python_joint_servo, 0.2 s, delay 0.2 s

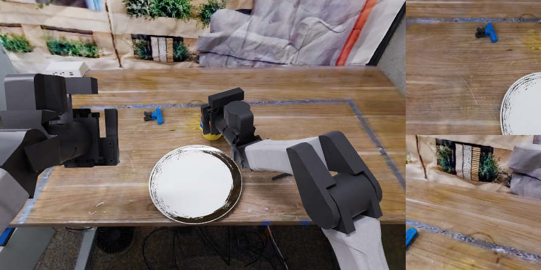R joints 23 138 92 39 0 0, 613 10 78, 91 39 -12, 39 -92 0, 56. L joints 0 71 71 -40 -1 0, 339 251 228, 77 1 -64, 1 -100 -1, 74. Camera 4 36 626, 70 0 -72, -2 -100 -2
right.servo_j([0.402, 2.406, 1.606, 0.675, 0.004, -0.001])
right.gripper.move(0.056)
left.servo_j([-0.004, 1.245, 1.245, -0.700, -0.012, 0.001])
left.gripper.move(0.074)

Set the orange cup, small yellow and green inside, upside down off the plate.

right.servo_j([0.402, 2.344, 1.596, 0.683, 0.004, 0.001])
right.gripper.move(0.049)
